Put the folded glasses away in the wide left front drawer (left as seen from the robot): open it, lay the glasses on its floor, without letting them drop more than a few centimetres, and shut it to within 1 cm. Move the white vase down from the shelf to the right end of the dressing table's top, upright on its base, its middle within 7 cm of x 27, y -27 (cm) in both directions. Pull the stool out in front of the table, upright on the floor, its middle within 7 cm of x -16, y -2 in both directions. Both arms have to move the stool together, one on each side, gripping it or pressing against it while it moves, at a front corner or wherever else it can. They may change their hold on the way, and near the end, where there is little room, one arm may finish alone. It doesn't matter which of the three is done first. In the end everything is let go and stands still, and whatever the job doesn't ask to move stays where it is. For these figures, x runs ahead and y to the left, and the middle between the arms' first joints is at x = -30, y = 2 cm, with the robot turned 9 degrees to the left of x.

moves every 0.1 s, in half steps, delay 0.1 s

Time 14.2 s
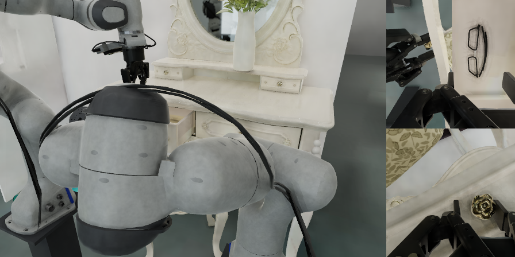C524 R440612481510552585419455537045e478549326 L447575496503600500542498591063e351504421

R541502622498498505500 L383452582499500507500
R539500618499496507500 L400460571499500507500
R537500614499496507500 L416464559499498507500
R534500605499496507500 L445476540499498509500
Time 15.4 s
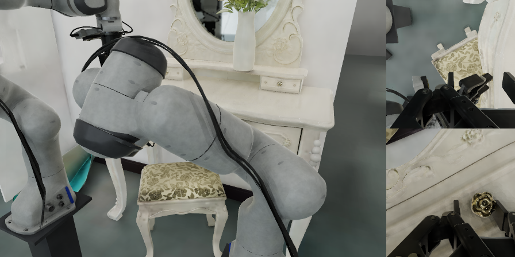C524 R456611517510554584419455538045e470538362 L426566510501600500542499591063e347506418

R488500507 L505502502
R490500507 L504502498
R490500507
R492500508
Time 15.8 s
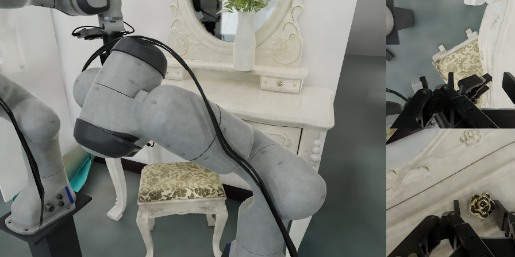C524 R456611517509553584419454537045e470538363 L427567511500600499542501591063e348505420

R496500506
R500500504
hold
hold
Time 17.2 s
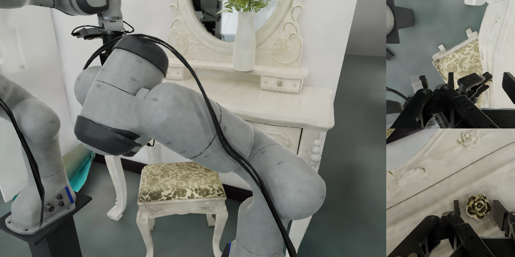C524 R455611517507553584418455535045e471537362 L426566511500600499541500591063e348505420

R556440375503500471500
R576416372504502468500
R600390403507506471540
R615372432509508475540
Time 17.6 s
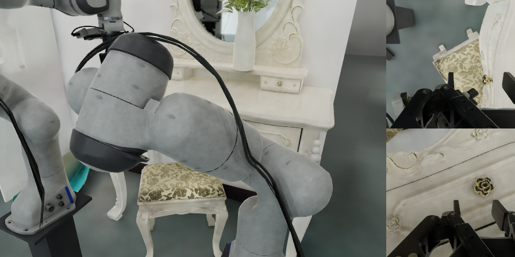C524 R460602503511551585412465533046e475535347 L426566510500600499541501591063e348505420

R624366469509508479540
R626366495507508482531
R624372515506510484522
R618378526505510487513
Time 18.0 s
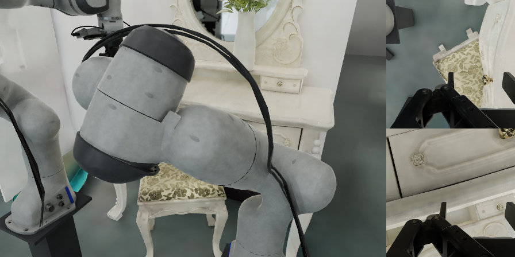C524 R477581501518545587410473533079e481532337 L426566510500600499541501591063e348505420

R611388536503508488500
R607394544502506488500
R608398554502506488500
R603398563502504488500
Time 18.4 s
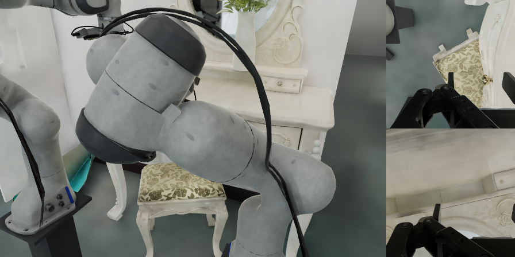C524 R495564508526540588409479536088e483528341 L426566510500600499541501591063e348505420

R602398566503502486500
R600398568503500486500
R600398566505500485500
R598398567505498485500
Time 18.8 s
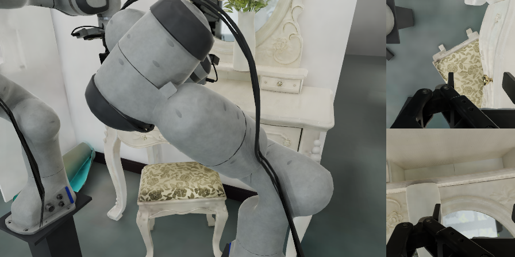C524 R514548519533536587409488539088e485521352 L426566510500600499541500591063e348505420

R595398566505498487500
R593396565505496487500
R588394565506496489500
R586392564506496489500
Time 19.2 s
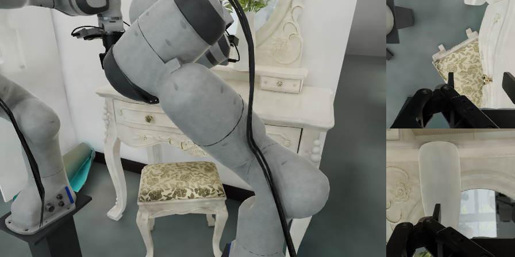C524 R533533529537531588409495540088e490515364 L426566511500600500541500591063e348505420

R572402558505494491500
R559410553506494493500
R538428543505494496500
R519442535503494497500
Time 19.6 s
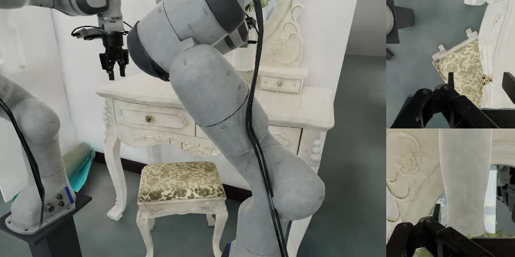C524 R549519538539526588409500541088e498509374 L426566511500600500541500591063e348505420

R495466524502494499500
R478484514500494500500
R466496506
R464500502
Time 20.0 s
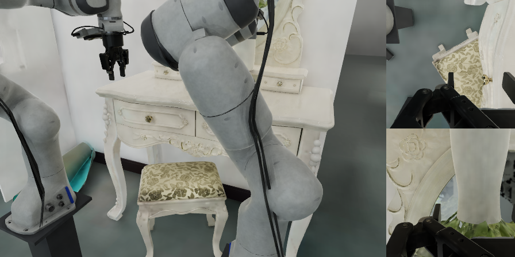C524 R555513541539524589408500540088e503506378 L426566511500600500541500591063e348505420

R465502500
R467502499
R473502498
R481502495
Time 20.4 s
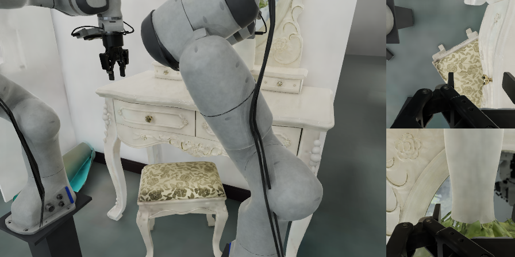C524 R552513542537524590408500538088e503506378 L426566511500600500541500591063e348505420

R491502495
R500502494
R504502494
R506502493
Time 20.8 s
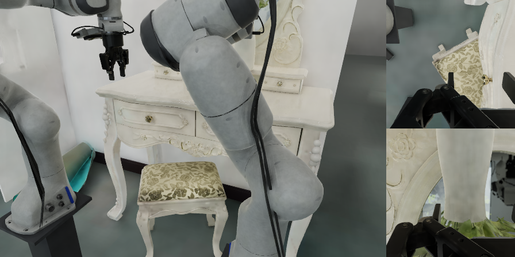C524 R550513542536524590407501537088e503506377 L426566511500600500541500591063e348505420

R506502493
R504502494
R503502497
R501504497
hold
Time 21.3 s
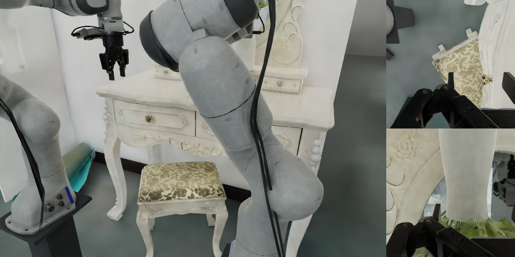C524 R550513541537524590407501538088e503507377 L426566511500600500541500591063e348505420

hold
hold
hold
hold
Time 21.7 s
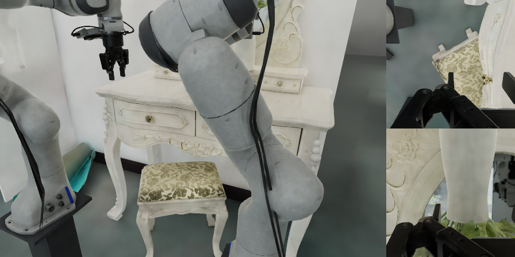C524 R550513541537525589408500538088e502507377 L426566511500600500541500591063e348505420

hold
R506502515
R512506528
R518510542
R521508556
R523502564
R522498567504496500500
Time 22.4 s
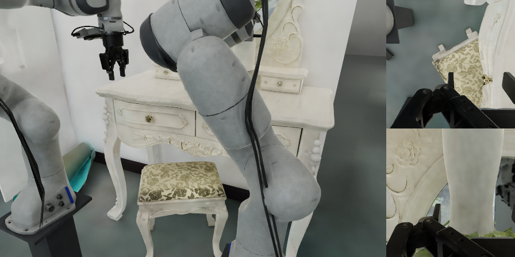C524 R553517544539526588408501540088e502507381 L426566511500600500541500591063e348505420

R522494567504494500500
R520490568506494500500
R516488565507492501500
R514484559507492501500
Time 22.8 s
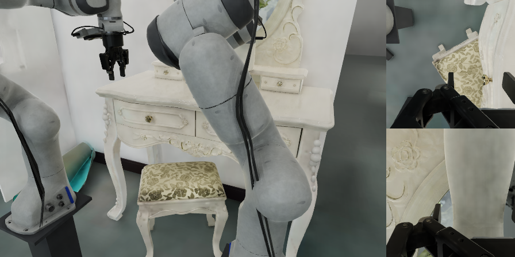C524 R557520552540527588409502541088e504508389 L426566511500600500541500591063e348505420

R506480545507492501500
R500476530507492501500
R494474522507492501460
R492474517507492501460
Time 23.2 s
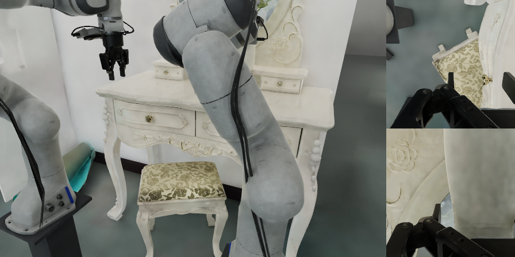C524 R559521556540526588409502541087e506509394 L426566511500600500541500591063e348505420

R491476515507492501460
R495478515504494500460
R498480512504494500460
R498480510504496500460
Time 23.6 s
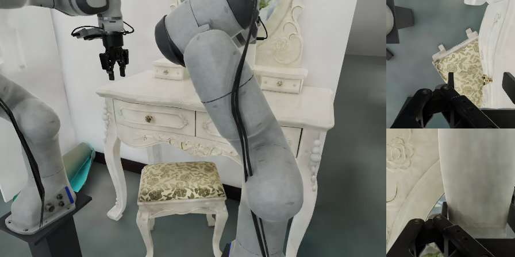C524 R559520557539526588408501540071e507508394 L426566511500600500541500591063e348505420

R498480505504496500460
R497484503
R496490502
R497498499
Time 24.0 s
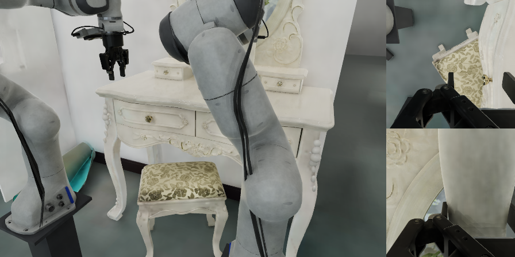C524 R559518558537525590408499538071e510508395 L426566511500600500541500591063e348505420

hold
R498484490
R497466482
R503458460
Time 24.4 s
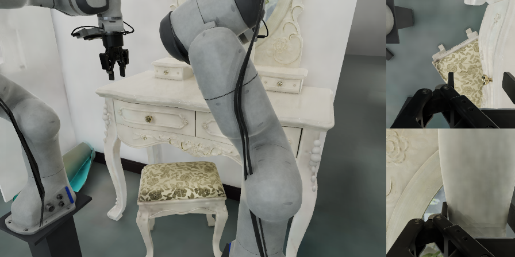C524 R558516558536524590407499538071e510507394 L426566511500600500541500591063e348505420

R507458440
R522482413
R532510391492502501490
R542532369490500502490
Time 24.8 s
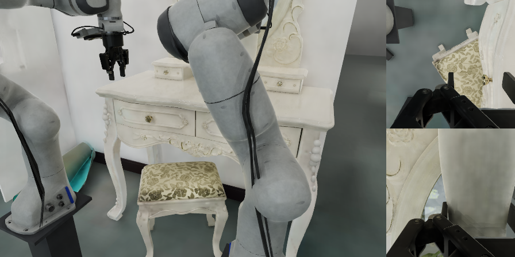C524 R559507551537520591407499538071e510505386 L426566511500600500541500591063e348505420

R548540356492500501490
R556544350494500502490
R562544348
R573544348
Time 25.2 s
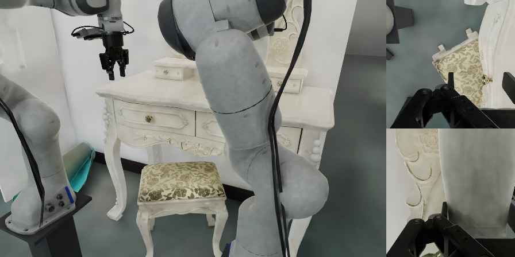C524 R567510532537524590407500538071e513502371 L426566511500600500541500591063e348505420

R577544348
R584546354
R586552359
R583554374
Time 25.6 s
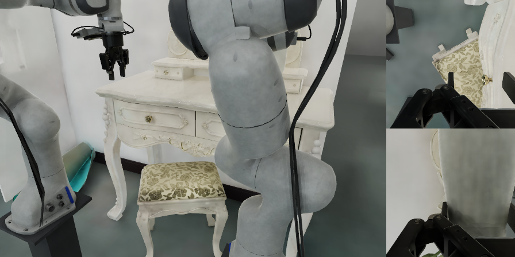C524 R581516514538524589408500539071e520501356 L426566511500600500541500591063e348505420

R577554385
R560554405
R546552420
R526554439
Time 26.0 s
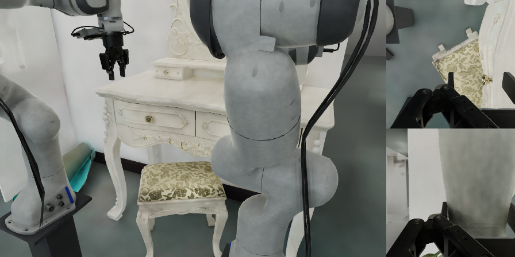C524 R596522499539524589408501540071e527501346 L426566511500600500541500591063e348505420

R512558451
R499560468501494502490
R491562478
R487546486
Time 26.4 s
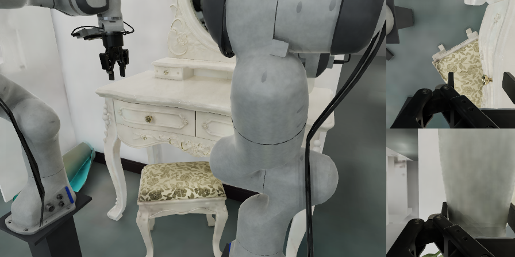C524 R600529493539524589408501540071e531502342 L426566511500600500541500591063e348505420

R487532490
R491518493
R493512494
R493510494
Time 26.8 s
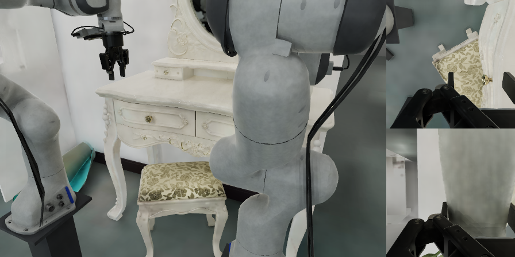C524 R600533492538524589408500539071e532501342 L426566511500600500541500591063e348505420

R493512494
R493510494
R495508493
R496502495
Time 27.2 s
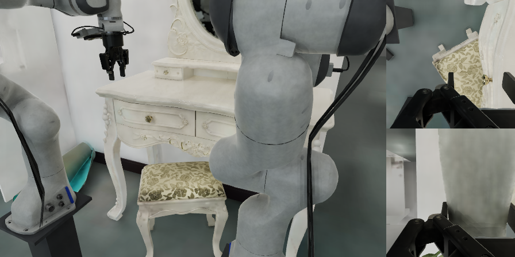C524 R599534492537524590407500538071e533501342 L426566511500600500541500591063e348505420

R498498496
R498496496
R498496496
R498498496
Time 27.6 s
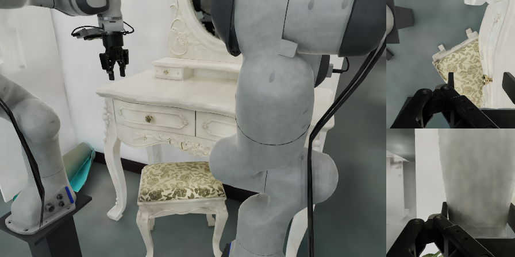C524 R599534492537524590407500538071e533502342 L426566511500600500541500591063e348505420

hold
hold
hold
hold
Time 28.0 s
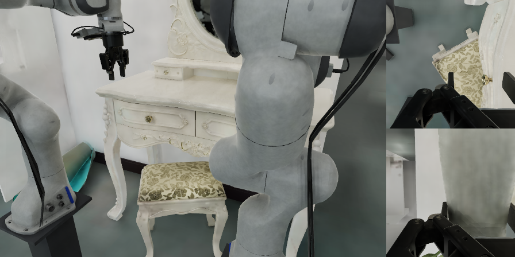C524 R598534491537524590407500538071e533502341 L426566511500600500541500591063e348505420

hold
R503508501
R503514501
R503518501
R503520501
R503520503
R506520504
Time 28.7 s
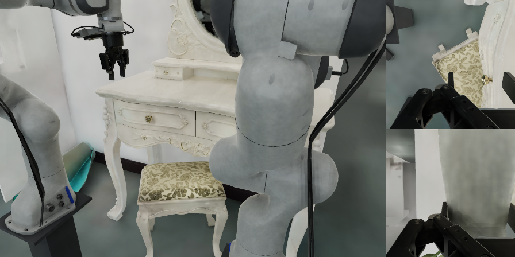C524 R598536491536525590407500537071e533502341 L426566511500600500541500591063e348505420

R507516506502502499517
R507510506502502499517
R508504508502502499517
R508506508499502498511
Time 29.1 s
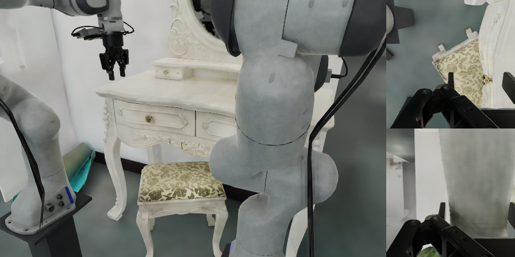C524 R598537491536524590407500537081e533502342 L426566511500600500541500591063e348505420

R508512508
R508512508
R508512508
R507512506
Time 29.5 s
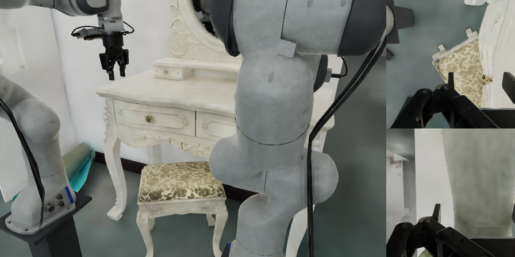C524 R598537491537523590407500538088e533501342 L426566511500600500541500591063e348505420

R507508506
R504502505
R503498503
hold
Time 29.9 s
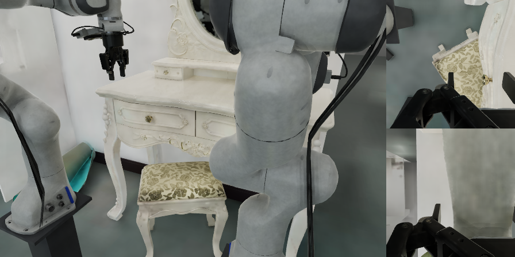C524 R599539492537524590408501538088e533501344 L426566511500600500541500591063e348505420

R490494476 L504520490496492502460
R480494452499500503500 L509540479493486503460
R468492424497498503500 L515574459485472506460
R457494399493498505500 L524602444479460507460
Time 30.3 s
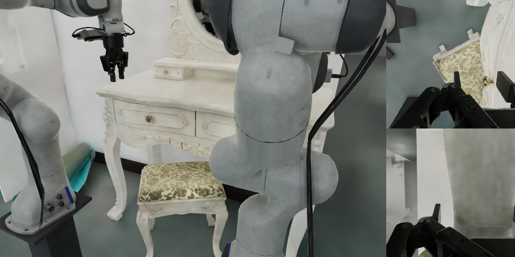C524 R598537491537523590408501538088e532502341 L427569509499600498538502592045e349505420

R433510394485498511500 L533630430474448506460
R410526399477496518500 L539646423470438506469
R383552413472494527500 L542652419469432504479
R365572427469494535500 L542652419469428504488
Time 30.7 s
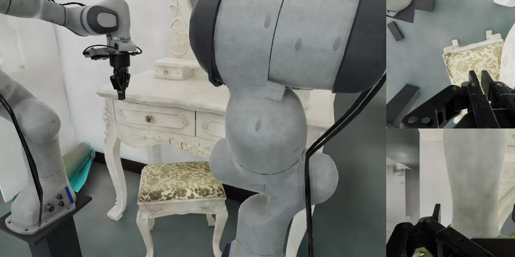C524 R592537480536532588408500538088e526510326 L432587500497599485514515598007e353503422

R351596435466494543500 L543644421470426502500
R345612442461496547500 L543638423472424501500
R347626445457500548500 L542630426473422503500
R352632447456502549500 L539626427475422502500
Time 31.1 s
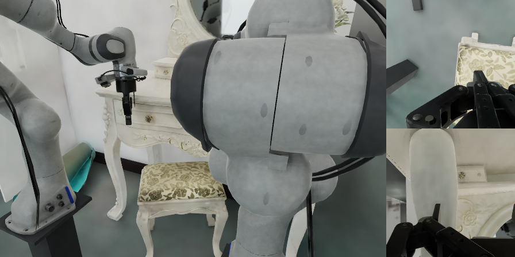C524 R571549473526553581407490537088e523522312 L439609488505595470479530593000e359500427

R362640450454508550500 L535620429474422505500
R369646453453510548500 L531616430474424506500
R380652457450514547500 L525610435474424511500
R388658461448518546500 L519606438473426514500
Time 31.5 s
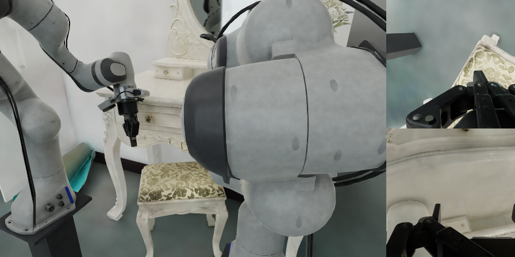C524 R551568468513574566412478542088e526525309 L444627478517591462445541573000e366498432

R400668464444522543500 L511600448474426515500
R408674467444524541500 L501598456473428518500
R419680467444528537500 L490596467472428521500
R428684468443532535500 L486594478473428522500
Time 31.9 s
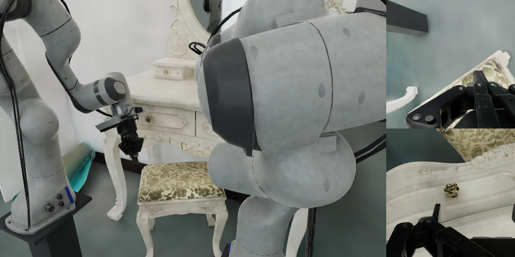C524 R536591463501589546422472555088e530516317 L445641471526586457421545542000e375497441

R440688467446536531500 L481592491473428522500
R451688471449538528500 L478590500473428524500
R467690473453542522500 L475590513475428524500
R478692473456544519500 L478588525475428524500
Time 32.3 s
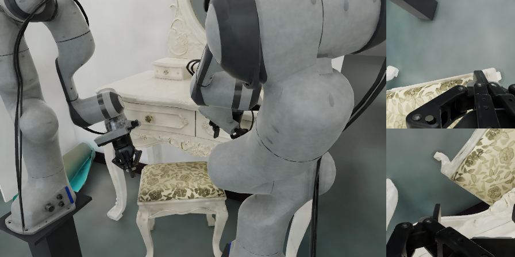C524 R528618459492597523436477573088e533504338 L442654469533583456408539504000e387498451

R494694470462546514500 L482588536477426523500
R508692468465548510500 L484590544479426522500
R527690467472550505500 L483592553481426521500
R541688469477550501500 L483592557481426523500
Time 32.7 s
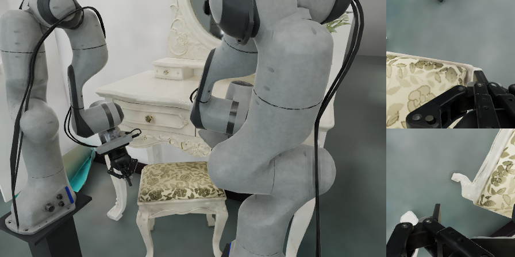C524 R528644454489599509454486588088e535498369 L438666472540583460410527466000e399503463

R560684483487550495500 L482594566483424522500
R572680496492550491500 L485596572486424523500
R571672529502544488500 L485592573489428520500
R565664557510540487500 L486590571491432519500
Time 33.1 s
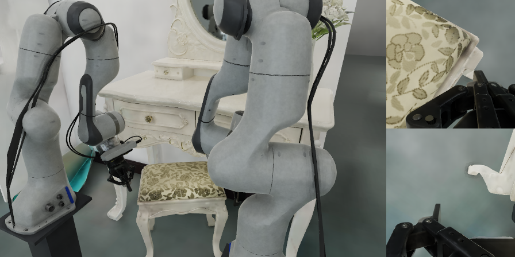C524 R538669452494600508478491597088e541505403 L435678480545584469427514433000e409511476

R540644585518534492500 L490576563494442516500
R519628603522530495500 L491564556495452515500
R496602604524524501500 L495540539498468510500
R482580601525520502500 L498522527499482507500
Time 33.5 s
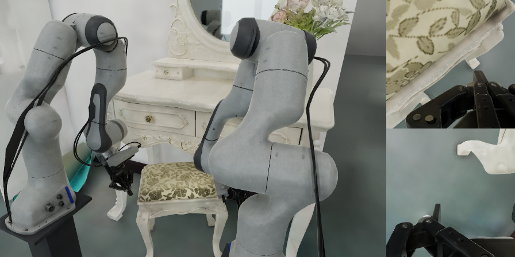C524 R545687464503598517493483598088e552526430 L434689487545586478447507415000e415520485

R478554581524516505500 L501508519500490504500
R478538566519512505500 L501500517501492502500
R486520539512508503500 L502498514503494501500
R497506523507504501500 L501498513503494501500
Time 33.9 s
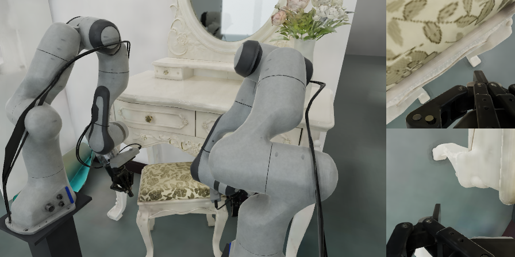C524 R542697475502596527501473596088e557540439 L434691489545587479450505413000e417522487

R499496513 L500498511
R499492509 L500498506
R502492504 L500498504
R501492502
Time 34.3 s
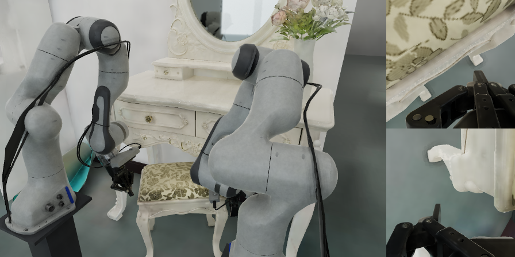C524 R542698477502596529502471596088e555542440 L433691490545587481452505412000e416522487

R500492500
R499492498
R498492496
R500492496
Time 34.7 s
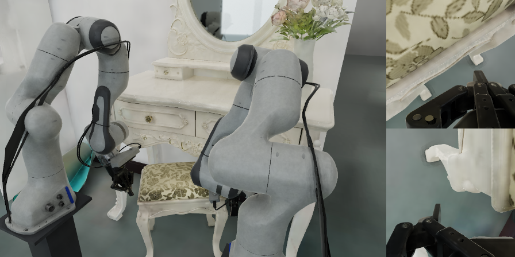C524 R542698478502595530502470595088e554542440 L433691490545587481453505412000e416522487

R500492496
R502494495
R500496496
hold
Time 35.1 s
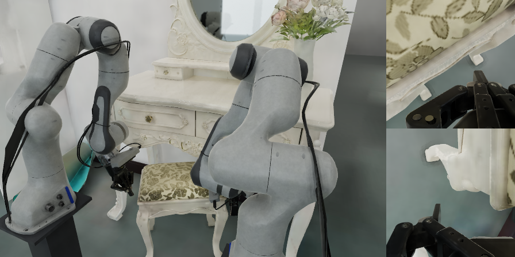C524 R542697478503595530502470595088e554541440 L433691490545587481453505412000e416522487

hold
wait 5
R480502500 L520498500
R458502498 L546498500
R431502496e425498508 L577500502
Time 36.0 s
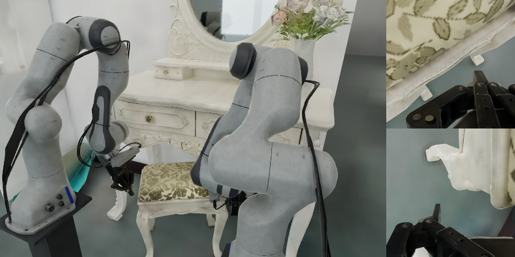C524 R541697477503595530502470595088e553541440 L434691491545587481453506412000e417522486

R411502494e405498507 L600502501
R409502495 L608504498
R396500494 L617504499
R397496483495492504500 L613498489491496493500
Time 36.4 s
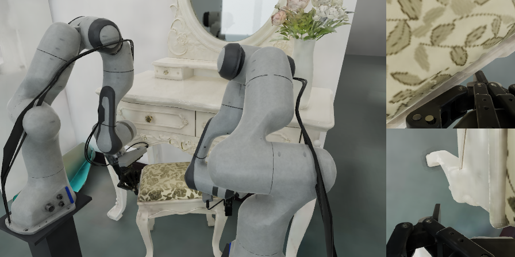C524 R537697477506595530506470595088e544540441 L440691491540590483451505413000e419522483

R398492469493488509500 L609492480486494488500
R398488448487482516500 L606488462480492484500
R397482426481480523500e498456475 L600482445473492483500
R396478403475478528500e518444466 L597480422467494484500
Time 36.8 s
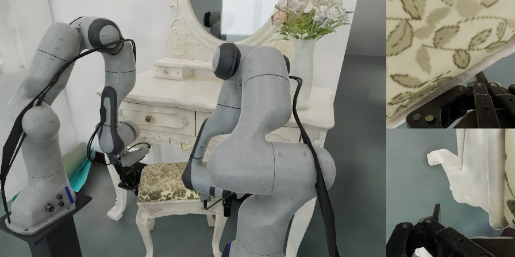C524 R536696475506596528508471595088e543539440 L440691491537591482454501411000e420522483

R396476388470476532500 L591478403461494484500
R397474380468474531500 L588478389458494483500
R399472380468472531500 L581476379455492482500
R400474408474474526500 L581476394460494482500
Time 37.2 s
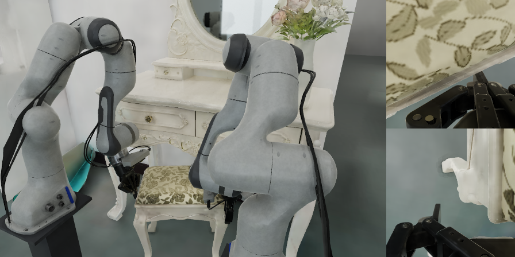C524 R535695461496599515508485599088e549533436 L440691483536590474458491410000e420522483

R404472410476472525500 L578476396460496482500
R404472410474470526500 L576478392459496485500
R409474428480470524500 L577478405463496483500
R413472422478468525500 L576478396460496487500
